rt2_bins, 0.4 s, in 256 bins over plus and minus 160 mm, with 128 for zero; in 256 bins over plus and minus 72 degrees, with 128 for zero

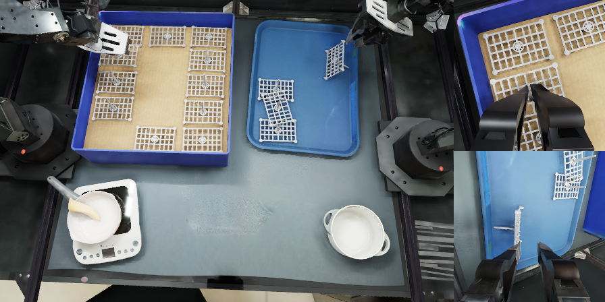R 260 -294 120, 7 46 -88, 0 89 46, 23. L 221 292 121, 44 -12 -89, -26 -97 0, 1. Camera -277 -1 813, 32 1 -95, 4 -100 0

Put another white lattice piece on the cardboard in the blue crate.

0 130 128 110 129 129 127 139 128 128 128 128 128 128 255
